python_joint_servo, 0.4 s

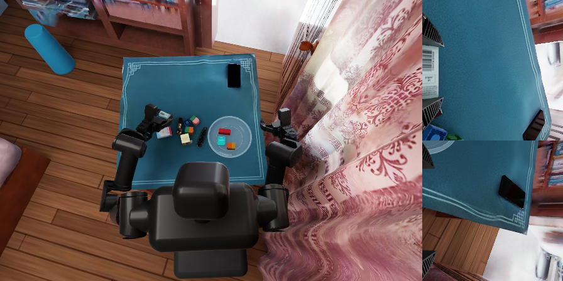R joints -1 -8 -16 -133 34 70 64, 472 -339 120, 77 21 -60, 26 -97 0, 94. L joints -10 31 -7 -120 27 65 -10, 531 199 70, 70 -36 -62, -46 -89 0, 66. Camera -26 -27 1259, 32 -1 -95, -4 -100 -1
right.servo_j([-0.018, -0.135, -0.272, -2.317, 0.599, 1.228, 1.111])
right.gripper.move(0.094)
left.servo_j([-0.170, 0.537, -0.122, -2.099, 0.479, 1.141, -0.175])
left.gripper.move(0.066)

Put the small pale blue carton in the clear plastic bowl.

left.servo_j([-0.189, 0.532, -0.150, -2.129, 0.486, 1.172, -0.172])
left.gripper.move(0.024)
